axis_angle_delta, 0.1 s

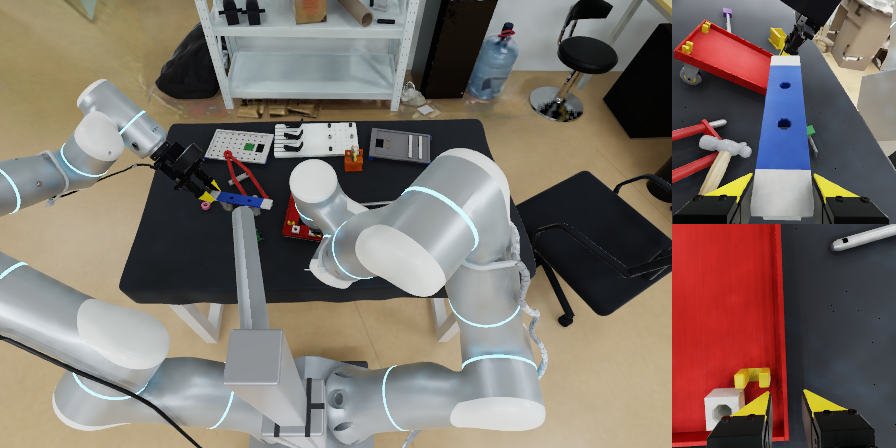R 454 -19 33, 26 -5 -97, -16 -99 0, 19. L 529 306 121, -28 -66 -70, -96 16 24, 36. Camera -115 -42 965, 55 -1 -84, 1 -100 2

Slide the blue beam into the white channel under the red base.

right position: 0.1 -0.1 -0.4; rotation: -0.68 0.66 -0.31 0.2; gripper: 1.5
left position: 0.0 0.0 0.0; rotation: -0.47 0.15 0.87 0.1; gripper: 0.0
